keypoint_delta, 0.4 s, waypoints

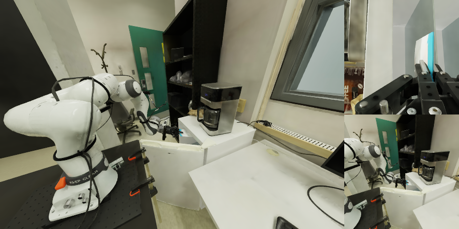R 57 558 756, 96 20 -20, -22 97 -7, 5. Camera 642, -3 42 91, 100 7 0

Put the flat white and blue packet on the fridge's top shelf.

R549546510504497527508487529
